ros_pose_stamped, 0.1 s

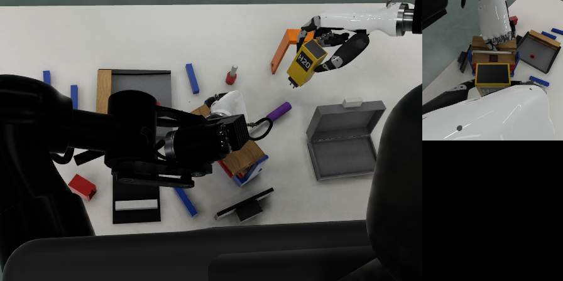R 438 -120 246, -44 62 -65, 81 59 0, 39, tips -36 115 223, -30 170 204, -40 120 159, -60 125 150, -80 130 142. L 342 47 121, 5 15 -99, 55 -83 -10, 44, tips 36 113 225, 30 174 207, 41 123 159, 61 128 151, 82 134 144. Camera 5 181 879, 39 -16 -91, -6 -99 14
right_pose: {position: {x: 0.4376, y: -0.1196, z: 0.2456}, orientation: {x: -0.413, y: -0.809, z: -0.191, w: 0.372}}
right_gripper: {position: 0.0386}
right_thumb: {thumb_x: -0.0359, thumb_y: 0.1150, thumb_z: 0.2230}
right_index: {index_x: -0.0297, index_y: 0.1701, index_z: 0.2045}
right_middle: {middle_x: -0.0396, middle_y: 0.1200, middle_z: 0.1586}
right_ring: {ring_x: -0.0601, ring_y: 0.1251, ring_z: 0.1501}
right_little: {little_x: -0.0803, little_y: 0.1300, little_z: 0.1422}
left_pose: {position: {x: 0.3421, y: 0.0472, z: 0.1214}, orientation: {x: -0.955, y: -0.287, z: -0.044, w: 0.067}}
left_gripper: {position: 0.0438}
left_thumb: {thumb_x: 0.0358, thumb_y: 0.1134, thumb_z: 0.2249}
left_index: {index_x: 0.0302, index_y: 0.1742, index_z: 0.2072}
left_middle: {middle_x: 0.0409, middle_y: 0.1226, middle_z: 0.1590}
left_ring: {ring_x: 0.0613, ring_y: 0.1277, ring_z: 0.1508}
left_little: {little_x: 0.0816, little_y: 0.1344, little_z: 0.1444}

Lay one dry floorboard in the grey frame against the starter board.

right_pose: {position: {x: 0.4376, y: -0.1196, z: 0.2455}, orientation: {x: -0.413, y: -0.809, z: -0.191, w: 0.371}}
right_gripper: {position: 0.0000}
right_thumb: {thumb_x: -0.0359, thumb_y: 0.1148, thumb_z: 0.2231}
right_index: {index_x: -0.0297, index_y: 0.1699, index_z: 0.2045}
right_little: {little_x: -0.0802, little_y: 0.1299, little_z: 0.1421}
left_pose: {position: {x: 0.3495, y: 0.0581, z: 0.1253}, orientation: {x: -0.957, y: -0.278, z: -0.045, w: 0.074}}
left_gripper: {position: 0.0000}
left_thumb: {thumb_x: 0.0358, thumb_y: 0.1133, thumb_z: 0.2249}
